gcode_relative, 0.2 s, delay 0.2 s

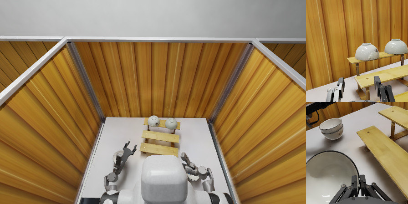R 311 -64 132, 39 88 -26, 88 -44 -17, 6. L 413 214 213, 87 -45 20, -45 -89 -3, 54. Camera -94 50 1219, 69 0 -72, 1 -100 0

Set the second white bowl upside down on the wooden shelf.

T1 G91 G1 X17.3 Y2.2 Z23.5 A11.6 B4.0 C-3.5 S0.0
T2 G91 G1 X-14.9 Y-36.9 Z13.7 A-12.6 B3.0 C-5.6 S53.7
